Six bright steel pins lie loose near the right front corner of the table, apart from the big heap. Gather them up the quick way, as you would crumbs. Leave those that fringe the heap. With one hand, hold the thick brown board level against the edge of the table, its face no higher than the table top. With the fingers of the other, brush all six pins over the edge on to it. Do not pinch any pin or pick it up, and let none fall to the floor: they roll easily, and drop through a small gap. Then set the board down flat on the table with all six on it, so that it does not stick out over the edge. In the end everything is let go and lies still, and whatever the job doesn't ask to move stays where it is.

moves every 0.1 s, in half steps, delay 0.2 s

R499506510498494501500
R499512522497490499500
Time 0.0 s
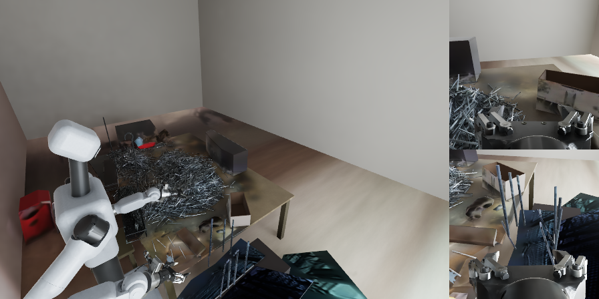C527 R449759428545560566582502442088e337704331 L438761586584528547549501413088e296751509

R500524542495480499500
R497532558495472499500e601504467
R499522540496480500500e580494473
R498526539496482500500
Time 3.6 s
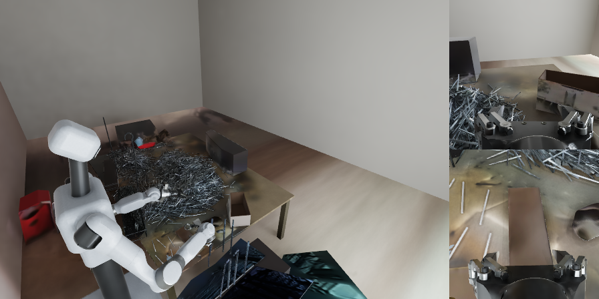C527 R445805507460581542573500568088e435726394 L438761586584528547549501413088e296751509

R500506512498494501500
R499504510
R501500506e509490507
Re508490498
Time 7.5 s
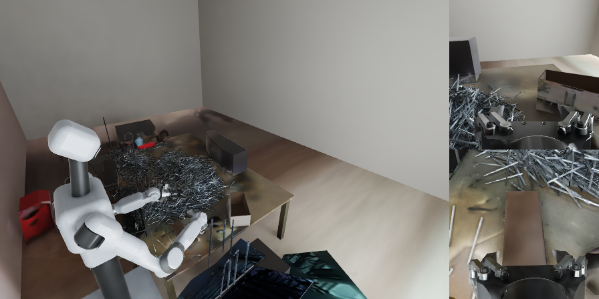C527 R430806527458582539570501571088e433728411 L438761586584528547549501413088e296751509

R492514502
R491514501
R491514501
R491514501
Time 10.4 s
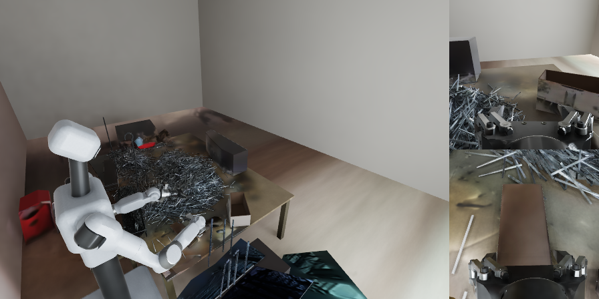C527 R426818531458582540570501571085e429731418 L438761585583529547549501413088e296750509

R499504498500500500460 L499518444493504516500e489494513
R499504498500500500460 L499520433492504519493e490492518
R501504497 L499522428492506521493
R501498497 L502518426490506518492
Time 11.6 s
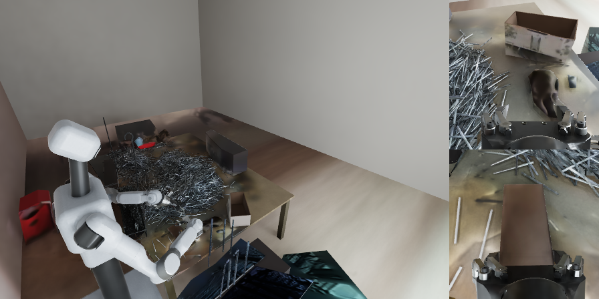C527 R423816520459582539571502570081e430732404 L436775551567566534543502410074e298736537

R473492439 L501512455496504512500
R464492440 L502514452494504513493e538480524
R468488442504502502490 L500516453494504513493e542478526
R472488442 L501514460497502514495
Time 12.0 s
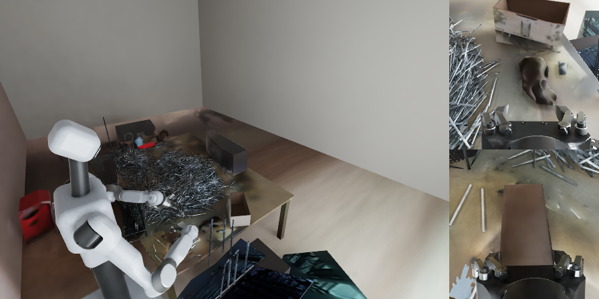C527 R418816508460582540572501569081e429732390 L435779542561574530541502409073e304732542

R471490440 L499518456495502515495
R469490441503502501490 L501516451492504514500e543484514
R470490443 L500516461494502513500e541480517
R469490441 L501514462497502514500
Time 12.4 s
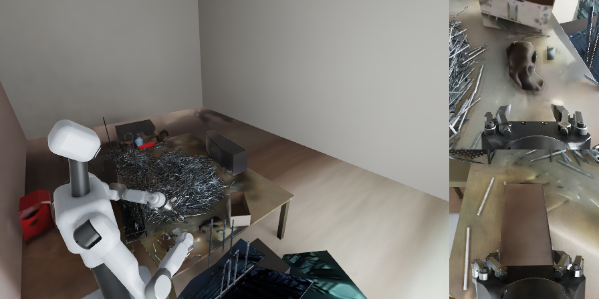C527 R413816494460582541573501568081e426730376 L434782533553581525539502408066e312730544

R471488440503502501490 L499518456495504515500
R472490442e476480437 L501518455494504513500e543482509
R467490441e476478440 L499518459494502513494e547472516
R469490441503502501490 L500514461495502515494
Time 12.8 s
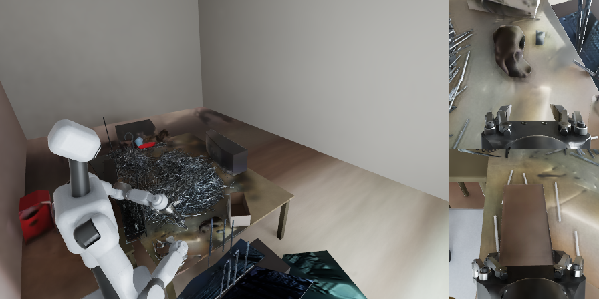C527 R408816481461582542575501566081e423725363 L434786523545587520537501407065e320729545

R471492440 L499516459495502515500
R469492441503502501490 L500518458494502513500e547478504
R468490440 L498520457494502513500e551468511
R470490439 L500514465497504514500
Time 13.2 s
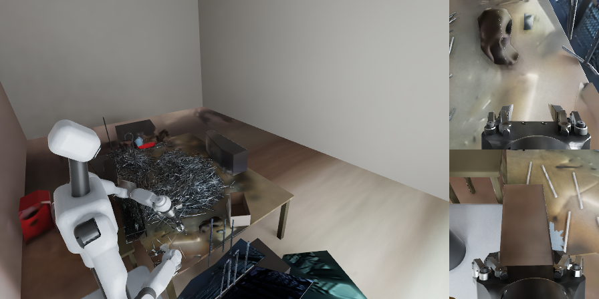C527 R403816468462582542576501565081e419719352 L433789514536592515536500407059e329726546

R471492440501502502490 L502520464497504514494
R471494440 L503524463496502512494e547476497
R471494445 L501524467496500509500e545466505
R478504460503502501490 L511528479500502504500
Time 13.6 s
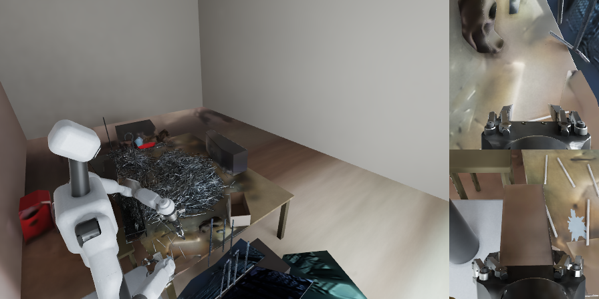C527 R398816454463582543577501564081e418710342 L433793505527596510534500406056e337722545

R486514476e486492485 L514536480
R490514483e486500492 L510532485500500504500e531480498
R498512497 L504528488e532470506
R502512508 L512520500
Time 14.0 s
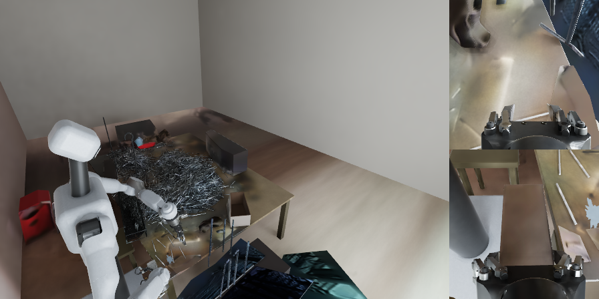C527 R394819445463582544577501563081e416704338 L435799500524597508534499406054e344719545

R502510511 L508520498
R502508508 L506518494e522474505
R501504509 L503516493e525464511
R501502509 L505508504
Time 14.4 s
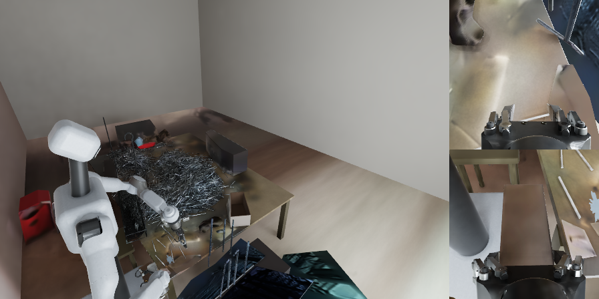C527 R394822445463582544578501563081e415706338 L436803498523597508534500406054e349716544

R502500511 L504508500
R501500509 L504512495
R501500509 L506512494e517478501
R501498509 L501510497e515478505
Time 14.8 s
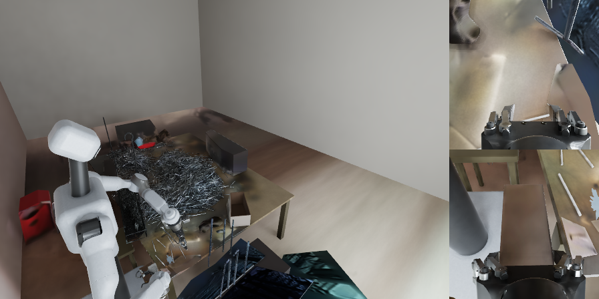C527 R395824445463582544578501563081e414708339 L437805497523597509534500406054e352712545

R501494509 L501500506
R500492507
R498492508
R498492508
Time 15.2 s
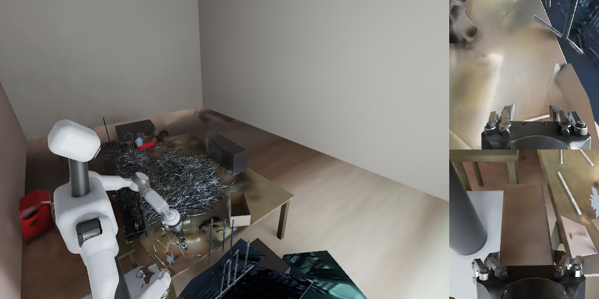C527 R395825445463582544578501563081e414708339 L437807497523597509534500406054e354709545

R498492508
R500494507
R500496504
hold
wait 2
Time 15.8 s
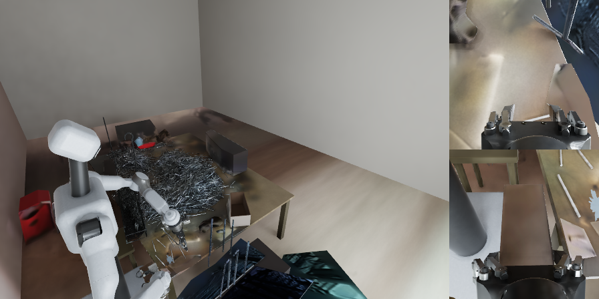C527 R395824446463582544578501563081e414708339 L437807497523597509534500406054e354709545

hold
R501500502 L500510500
R502500503 L502518499
R503500505 L500524500
R503500505 L498524497
R504500502 L498522497e505496497
R503500501 L500518496e508494498
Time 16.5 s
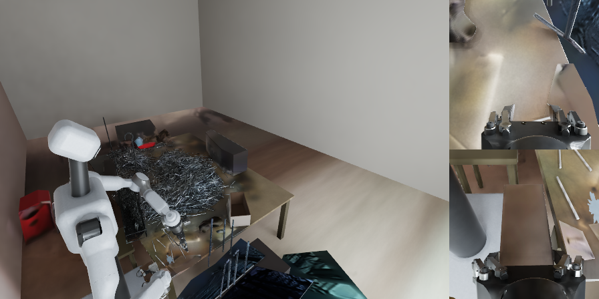C527 R395823447463581545577501563081e414709339 L438810497523597509534500406054e354710544

R503502501 L500512500
R504502502 L501512502
R504502502 L502514499
R503502501 L500516496
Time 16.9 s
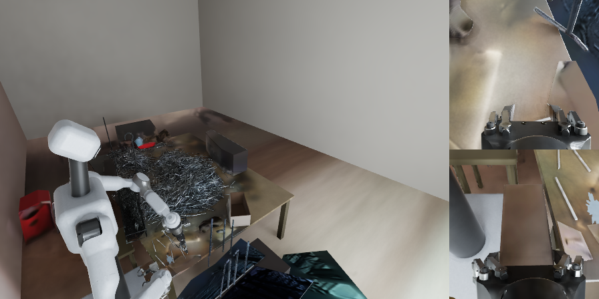C527 R395823448463581545577501563081e414709339 L438813497523597509534500406054e355710544

L498510497
L499504498
hold
hold
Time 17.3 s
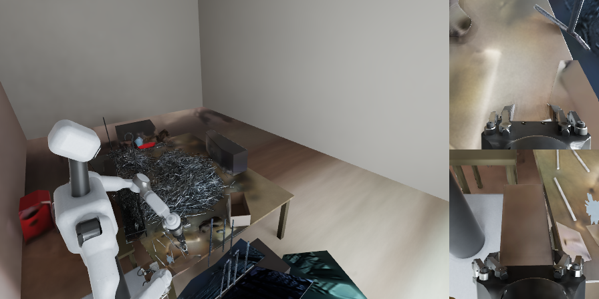C527 R395823448463581545577501563081e414709340 L438815497523597509534500406054e356711543

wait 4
L501504497
L499506498
L499510498
L498510501
L498512501
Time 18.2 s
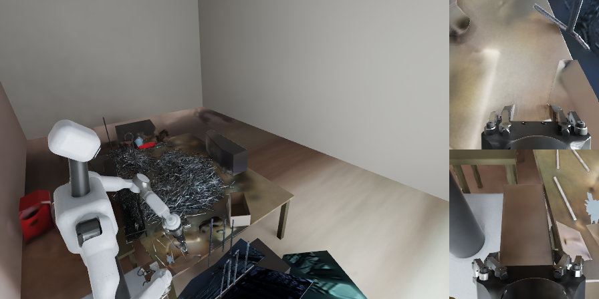C527 R395823448463582544578501563081e414709340 L438816497523597509534500406054e356711543

L500500500
L500500500
L498500501
L498498501
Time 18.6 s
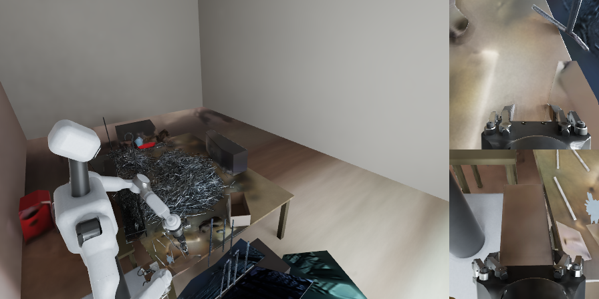C527 R395823448463582544578501563081e414709340 L438816497524597509534500406054e356711542

hold
L498498501e498498504
L497498502e496498505
L495498503e494498506
L497498502e496498505
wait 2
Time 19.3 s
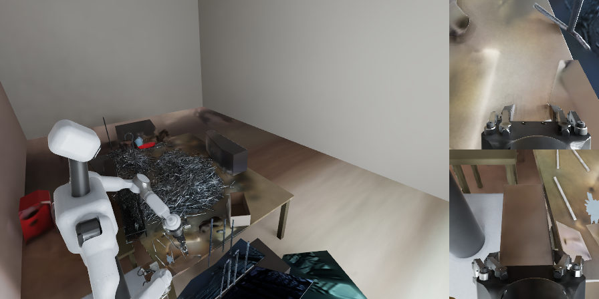C527 R395823448463582544578501563081e414709340 L438816497523597509534500406054e356711543

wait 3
L497500499
L493500500
L484500496
L473502490499502503500
L460504484499502505500
L454504481497502507500
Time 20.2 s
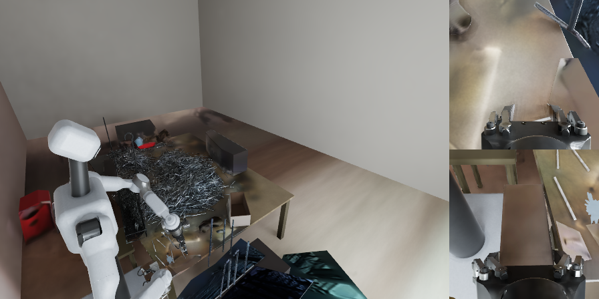C527 R395823448463582544578501563081e414709340 L436815497523597509534500406054e354711544

L448504480497502507500
L444502480497502507500
L442502477497500507500e484496512
L442504477497496507500e486498511
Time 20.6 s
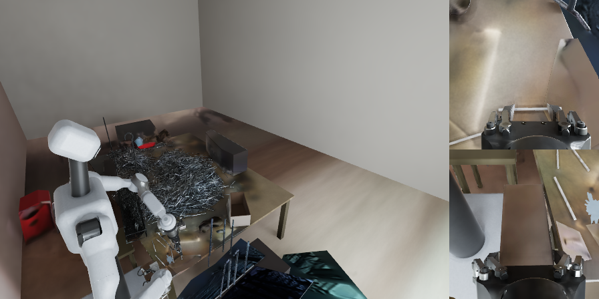C527 R395823448463582544578501563081e414709340 L427815494519598507533500406054e352712545

L444502477497496507500
L445500479499494505500
L443502476498490504500
L446504472497486502500
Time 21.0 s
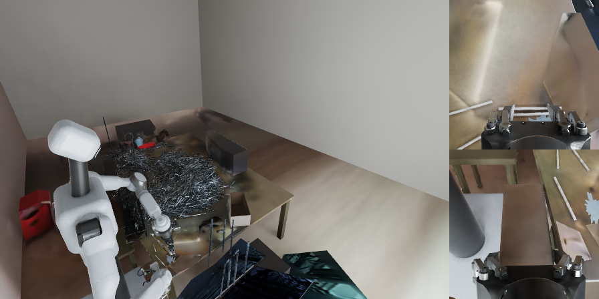C527 R395823448463582544578501563081e414709340 L416815490515599506536500407054e348712547

L450504474498476501500
L454502474498468501500e492512495
L459502471498464501500e500508493
L464502475500464500500
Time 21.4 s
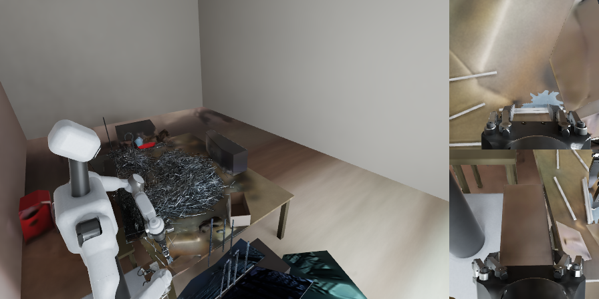C527 R395823448463582544578501563081e414709340 L406816486513599507550500413054e344715548

L467502469498468501500
L468502466498470501500
L477500465500472500500e519502489
L477500465498476501500e527492491
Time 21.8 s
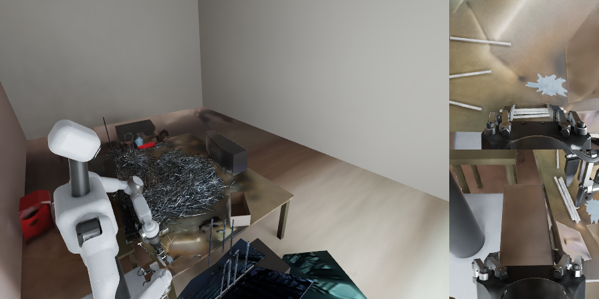C527 R395823448463582544578501563081e414709340 L399816482510599511571500430054e344718546

L485500474499482498500
L484500477499482498500
L481502472500484500500
L483502468500486500500e518504484
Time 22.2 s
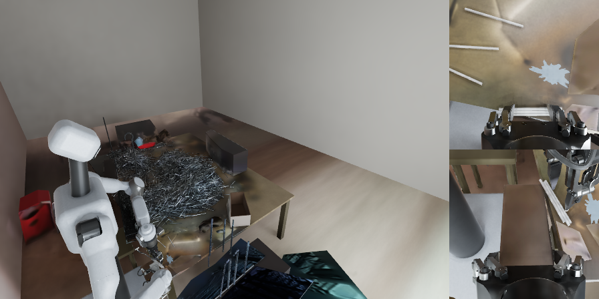C527 R395823448463582544578501563081e414709340 L395816476508599512583500444054e346719544

L486502469500492500500e521500488
L486502473
L486502476500510500500
L485502474498518501500
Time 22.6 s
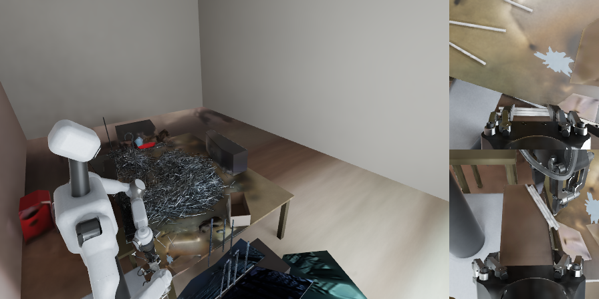C527 R395823448463582544578501563081e414709340 L392816471507599513587500451054e349720541

L489502481500514500500
L493500485500512500500
L492500486500516500500
L490500487499516498500
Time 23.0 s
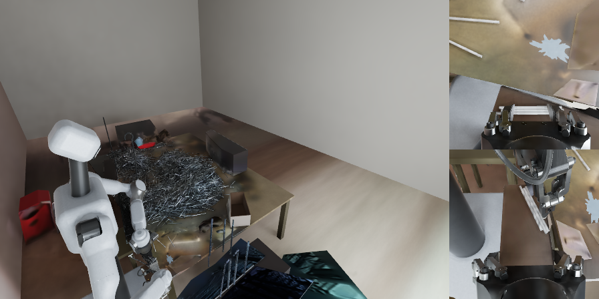C527 R396824448463582544578501563081e414709340 L390816467508599512583500443054e350720539

L491502489499514498500e514486501
L492502491500512500500e518486499
L493500492500514500500
L493500492500508500500
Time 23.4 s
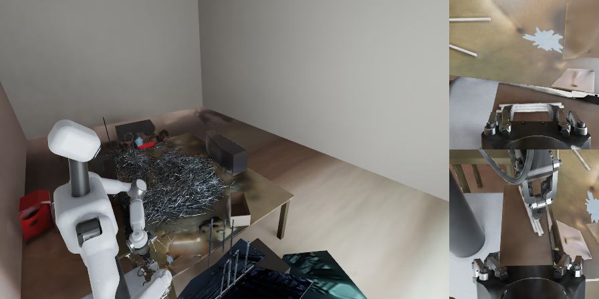C527 R395824447463582544578501563081e414709340 L388816465509599511577500436054e352719539

L498502497
L499502498
hold
hold
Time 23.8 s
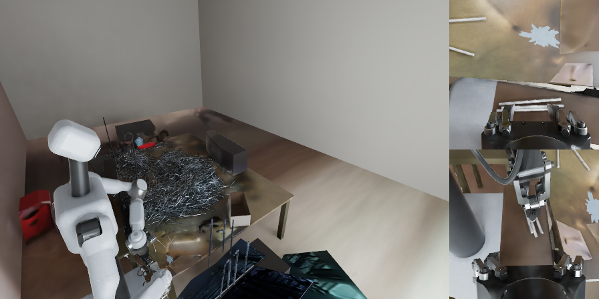C527 R395823448463582544578501563081e414709340 L387816464510599510574500432054e353717540

R499498498 L504494502
R496498498 L506484506
R495500496 L518476529500508500500
R496504493 L528472551500514500500
R493504497 L536480567501516497500
R490504503 L535488565501518497500e497440542
R485504507 L531494568501518497500e498440539
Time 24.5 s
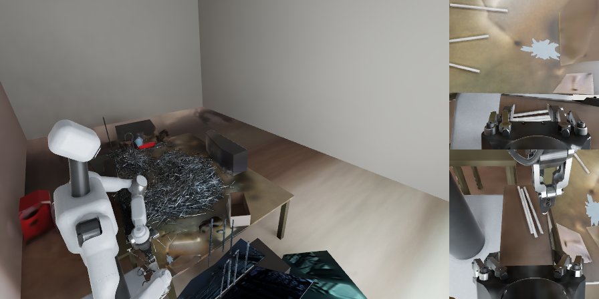C527 R395823448463581545578500563081e414709340 L390812471510599510568501427054e353712544

R490502503 L523496547501510497500
R491502508 L518500550502510499500
R485504514 L523500554500518500500
R478502518 L532500576502518499500
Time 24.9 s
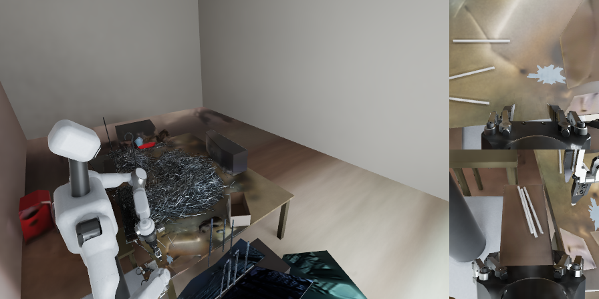C527 R393823450463581545578501563081e413711340 L396811481512599508559499419054e351703551

R487502510 L522500552502510499500
R488502512 L521500550503510498500
R486502515 L526500554502518499500
R477500521 L532498576502518499500
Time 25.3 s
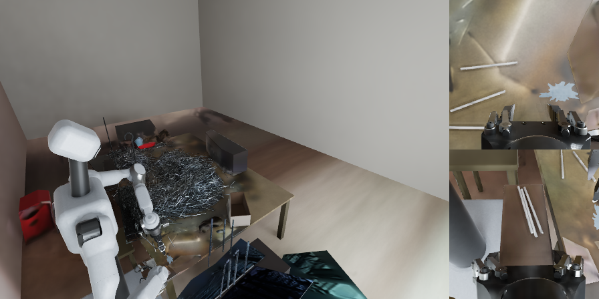C527 R390823453463581545578501563081e412713341 L400811492513599507550499413054e348697556

R487502513 L522498552501510497500
R487502513 L522498552503510498500
R485504514 L524500556500516500500
R477502521 L535500577502516499500
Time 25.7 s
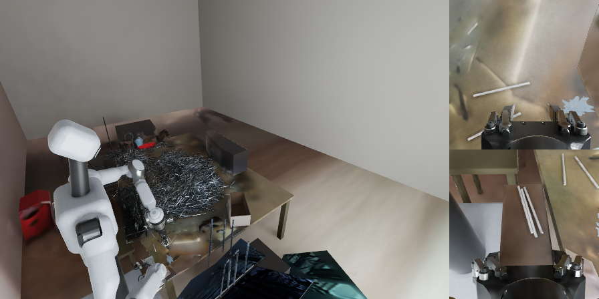C527 R386823457463581545578501563081e411716343 L404811503515599506539500408054e345691559

R486502511 L522500552503508498500
R482500516 L521506543502508499500
R476502522 L526516547500514500500
R464500533 L525516550502506499500
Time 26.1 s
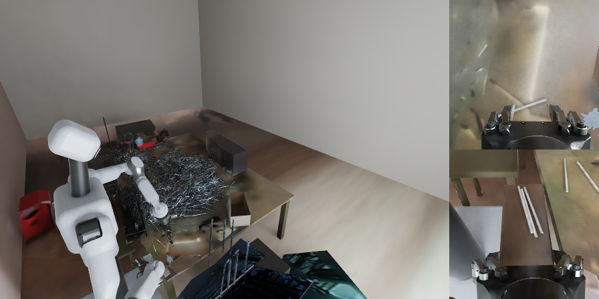C527 R383823460463581545578500563081e410720345 L409811513516599505529500404054e344687561

R467502531e478534518 L515514528
R468502529e478532518 L507508508
R472502524 L501504502e514488496
R476502514 Le514484496
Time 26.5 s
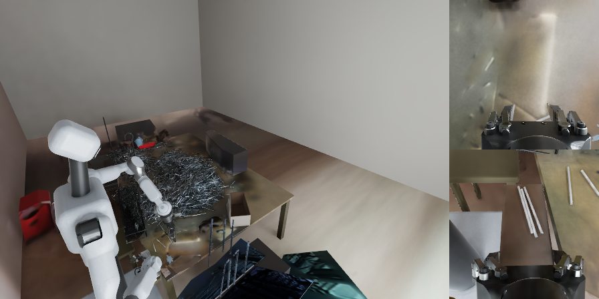C527 R378823467463581545578500563081e407725349 L413814520516599504525500403054e344687561

R485502514
R487502513
R487502510
R490504506
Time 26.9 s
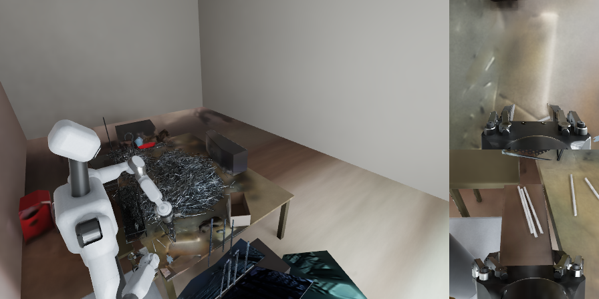C527 R373823471463581545578500563081e405729351 L413814520516599504525500403054e346685561

R493504504
R493504504 Le512486497
R494506506 Le514484496
R495504503e486510504
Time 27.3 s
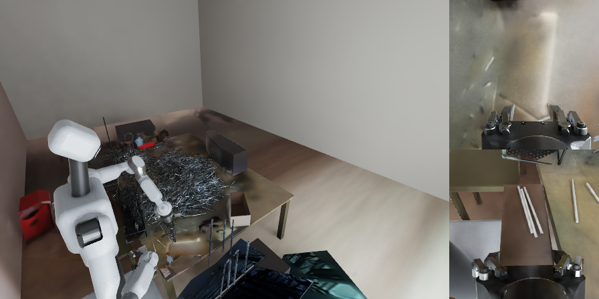C527 R371822473463581545578500563081e404731353 L413814520516599504525500403054e346685560

R500504500e487508501
R501506497
R501506497
R502504496
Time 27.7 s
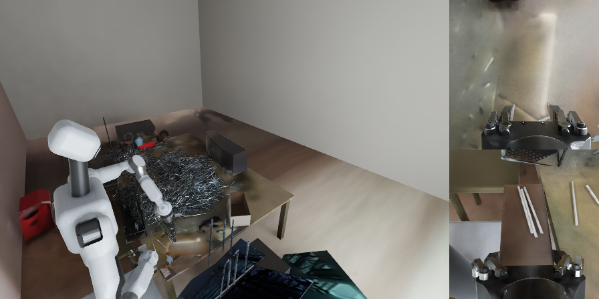C527 R371822475463581545578500563081e403732354 L413814520516599504525500403054e347683560

R500504496
R500504496 Le508492498
R500504496 Le508492498
R500504496
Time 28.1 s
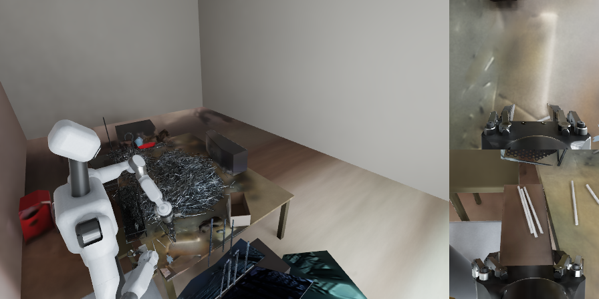C527 R371822475463581545578501563081e403732354 L413814520516599504525500403054e347683560

R501504497
R501502497
hold
hold
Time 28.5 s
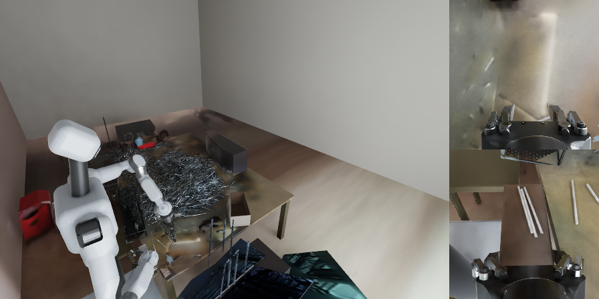C527 R371823475463582545578501563081e403732354 L413814520516599504525500403054e348682560

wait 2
L502504499
L502506499
L499510498
L497512499
L497512499
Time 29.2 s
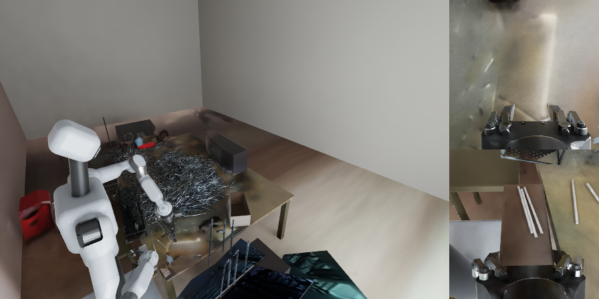C527 R371823474463582544578501563081e403732354 L414815520516599504525500403054e349682560

L497512499
L497512499
L500500500
hold
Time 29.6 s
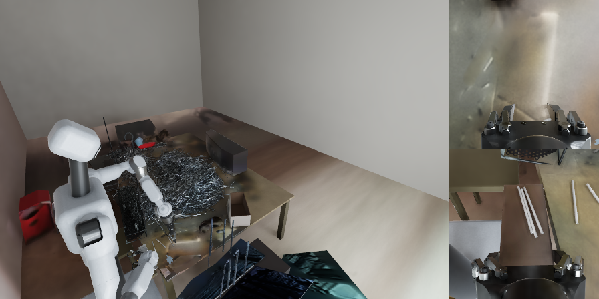C527 R371823474463582545578501563081e403732354 L414816520516599504525500403054e349683559

L500500500
hold
L497500499e498500501
L497498499e498498501
L496498498e498496501
L496498498e498496501
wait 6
R500502500 L496500500
L493500500
R500504500 L484502496501502502500
R500504500 L475502494499502503500
